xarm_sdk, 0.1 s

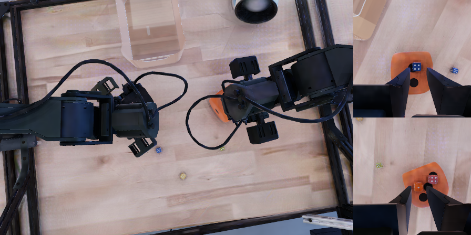R -39 -157 118, -2 26 -97, 100 9 0, 22. L -24 94 115, 14 -24 -96, -89 -45 -2, 22. Camera -97 -2 703, 9 0 -100, -14 -99 -1
right.set_servo_cartesian([-39.4, -156.9, 117.7, 179.8, -14.9, 95.5])
right.set_gripper_position(233)
left.set_servo_cartesian([-24.5, 93.6, 115.3, -179.0, -16.1, -63.4])
left.set_gripper_position(236)

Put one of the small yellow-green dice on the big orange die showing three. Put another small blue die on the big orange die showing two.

right.set_servo_cartesian([-70.1, -149.3, 116.0, 179.8, -14.9, 105.6])
right.set_gripper_position(332)
left.set_servo_cartesian([-62.7, 95.9, 111.5, -179.5, -26.1, -64.2])
left.set_gripper_position(352)
